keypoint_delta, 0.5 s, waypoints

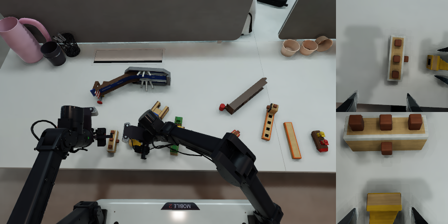R -175 840 294, -68 73 4, 5 -1 100, 55. L -295 705 265, 0 93 38, 100 -1 2, 49. Camera 865, -4 89 46, 100 4 0

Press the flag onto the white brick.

R493507501499499504499500495 L500500500504500500495500500
